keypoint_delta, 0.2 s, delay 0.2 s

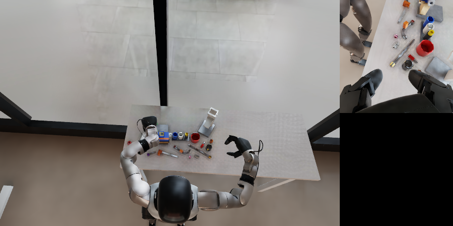R 321 1064 369, -64 77 4, -13 -16 98, 41, tips -13 58 129, -14 107 127, -47 42 59. L -85 1099 501, 10 100 1, -1 -1 100, 12, tips 5 74 122, 6 93 128, 45 42 56. Camera 1254, 1 88 48, 100 -1 0

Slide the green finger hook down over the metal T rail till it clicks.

R500500500499500504500501495t500500500i500500500 L501509500501499487501499511i500500500
